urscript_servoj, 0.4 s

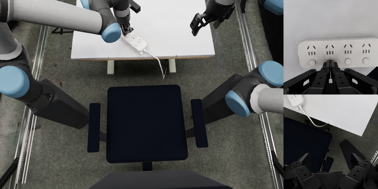R joints -203 -118 116 -90 -90 18, 150 -238 303, 0 1 -100, 34 -94 -1, 85. L joints -191 -71 112 -132 -90 -21, 331 88 61, 1 0 -100, -73 -69 0, 1. Camera -275 24 859, 30 -2 -95, -4 -100 1
servoj([-3.5480, -2.0511, 2.0317, -1.5623, -1.5622, 0.3198]) # right
rq_move(0) # right
servoj([-3.3369, -1.2313, 1.9568, -2.2966, -1.5667, -0.3586]) # left
rq_move(251) # left

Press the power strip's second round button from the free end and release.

servoj([-3.3369, -1.2685, 1.9344, -2.2374, -1.5667, -0.3586]) # left
rq_move(128) # left
